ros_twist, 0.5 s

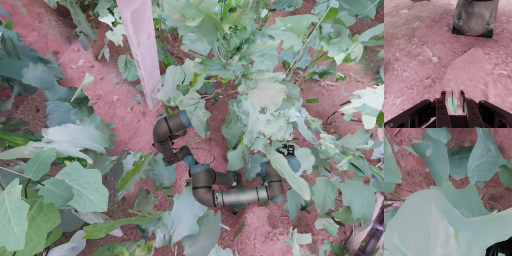R 374 -428 434, 50 -1 -86, 0 100 -1, 88. L 23 -90 17, 14 -50 -85, -98 -21 -4, 30. Camera -280 -187 1758, 29 24 -92, 64 -77 0

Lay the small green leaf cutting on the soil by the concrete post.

right_twist: {linear: {x: 0.000, y: 0.000, z: 0.000}, angular: {x: 0.00, y: 0.00, z: 0.00}}
right_gripper: {position: 0.088}
left_twist: {linear: {x: 0.003, y: 0.004, z: -0.003}, angular: {x: 0.00, y: 0.00, z: 0.00}}
left_gripper: {position: 0.030}
